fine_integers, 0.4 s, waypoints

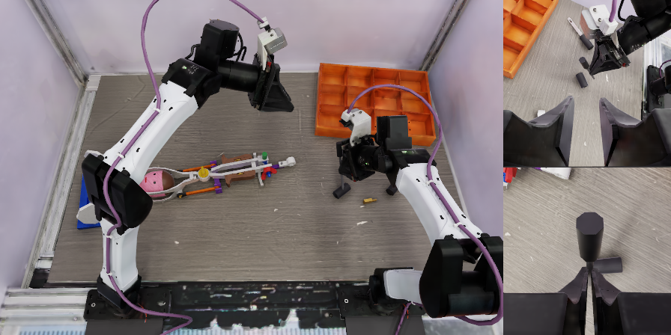R 303 -232 127, 52 44 -73, 50 -85 -15, 5. L 364 -82 322, 5 -94 -33, -92 -17 35, 25. Camera -162 -9 962, 49 1 -87, -1 -100 -2
30310,-23207,12717,-25835,-6216,-9341,534,36441,-8230,32221,16797,-10710,8239,2549

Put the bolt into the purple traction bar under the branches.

33909,-17646,19556,-22591,-5344,-11052,0,36442,-8230,32221,16788,-10721,8217,2632
